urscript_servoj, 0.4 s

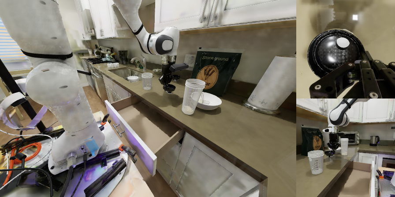R joints -4 4 1 -130 2 135 -93, 524 -25 581, -1 1 -100, -100 0 1, 3. Camera 35 -418 855, 55 66 -51, 77 -64 0
servoj([-0.0634, 0.0735, 0.0133, -2.2713, 0.0294, 2.3495, -1.6154])
rq_move(245)

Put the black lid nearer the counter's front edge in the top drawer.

servoj([-0.0655, 0.0758, 0.0129, -2.2570, 0.0213, 2.3382, -1.6099])
rq_move(254)
